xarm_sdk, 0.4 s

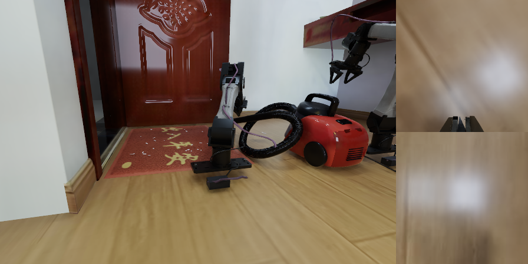R 271 -390 319, 47 1 -89, 2 -100 0, 90. L 535 42 124, 47 -31 -83, -56 -83 -1, 4. Camera -569 560 306, 95 -22 -24, -23 -97 0
right.set_servo_cartesian([270.6, -390.3, 319.0, 179.7, -27.7, 1.4])
right.set_gripper_position(850)
left.set_servo_cartesian([535.0, 42.0, 123.6, -179.6, -34.2, -34.3])
left.set_gripper_position(36)

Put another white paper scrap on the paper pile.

right.set_servo_cartesian([270.6, -390.2, 319.1, 179.7, -27.7, 1.4])
left.set_servo_cartesian([528.1, -35.5, 112.2, -180.5, -44.4, -58.0])
left.set_gripper_position(11)
